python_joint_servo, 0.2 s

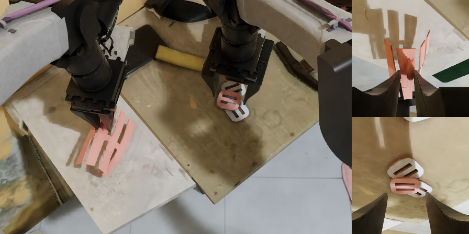R joints 30 136 113 -68 0 47, 362 -30 32, 0 0 -100, -29 -96 1, 54. L joints -15 102 76 -63 1 -5, 275 187 93, 1 -2 -100, -19 -98 2, 19. Camera 7 -3 708, 41 10 -91, 4 -99 -9
right.servo_j([0.532, 2.373, 1.980, -1.184, 0.004, 0.820])
right.gripper.move(0.054)
left.servo_j([-0.267, 1.773, 1.323, -1.107, 0.023, -0.079])
left.gripper.move(0.019)

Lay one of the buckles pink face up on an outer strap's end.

right.servo_j([0.533, 2.387, 1.979, -1.178, -0.001, 0.814])
left.servo_j([-0.300, 1.715, 1.349, -1.128, -0.043, -0.389])
left.gripper.move(0.003)
